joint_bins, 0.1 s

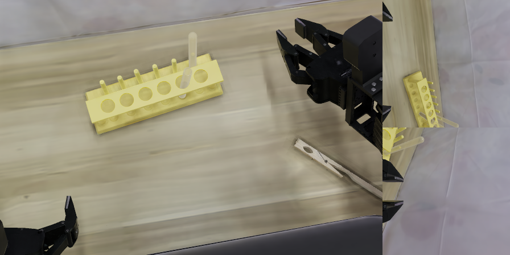R joints 21 -18 6 -113 -11 24 15, 443 -172 174, 81 40 -42, 42 -90 -5, 28. L joints 60 10 4 -143 7 27 -4, 262 228 201, 82 -14 -56, -17 -99 0, 107. Camera 161 23 941, 21 -3 -98, -15 -99 0

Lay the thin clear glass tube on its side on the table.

126 124 134 139 126 111 135 65 128 128 128 128 128 128 128 255
